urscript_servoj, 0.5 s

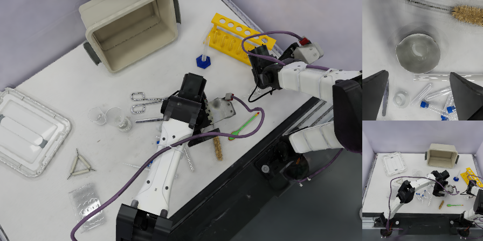R joints -17 87 34 -22 79 73, 176 -526 90, -23 -96 -18, 97 -23 -1, 54. L joints -57 137 124 -65 16 50, 257 -122 65, -12 -32 -94, -94 33 1, 83. Camera 149 5 791, 19 -15 -97, -64 -77 -1
servoj([-0.3034, 1.5232, 0.5986, -0.3754, 1.3834, 1.2787]) # right
rq_move(108) # right
servoj([-0.9906, 2.3966, 2.1709, -1.1284, 0.2858, 0.8779]) # left
rq_move(29) # left

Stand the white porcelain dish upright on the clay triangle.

rq_move(105) # right
servoj([-1.0075, 2.3561, 2.0841, -1.0054, 0.2213, 0.6646]) # left
rq_move(28) # left
